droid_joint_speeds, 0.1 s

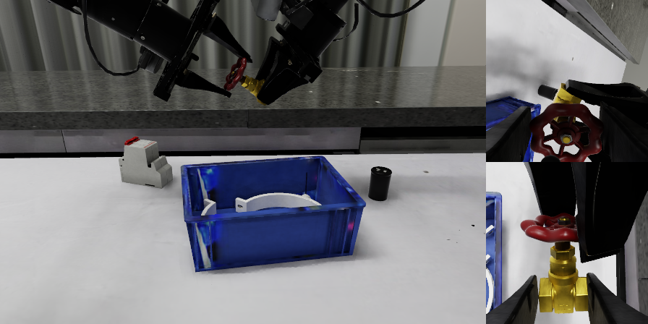R joints 18 131 -123 35 68 -89, 484 -54 157, 19 59 -78, 96 7 28, 32. L joints -15 129 -109 -64 56 -7, 485 -9 180, 23 -81 -54, 23 -50 84, 49. Camera -11 -19 252, 92 -1 -38, -1 -100 -1

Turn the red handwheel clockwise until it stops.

[-0.01, -0.01, 0.03, 0.00, 0.00, 0.00, 1.00, 0.00, 0.02, -0.07, 0.07, 0.06, 1.82, 0.57]
